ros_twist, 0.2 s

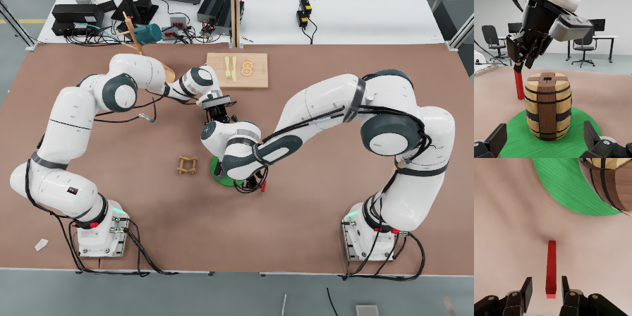R 123 -99 104, -14 -50 -86, 97 -25 -1, 39. L 311 37 87, -92 -30 -24, -31 95 0, 90. Camera -281 -27 1123, 44 2 -90, 2 -100 -1

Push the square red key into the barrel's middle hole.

right_twist: {linear: {x: -0.002, y: -0.014, z: -0.022}, angular: {x: 0.00, y: 0.00, z: 0.00}}
right_gripper: {position: 0.040}
left_twist: {linear: {x: 0.000, y: 0.000, z: 0.000}, angular: {x: 0.00, y: 0.00, z: 0.00}}
left_gripper: {position: 0.090}
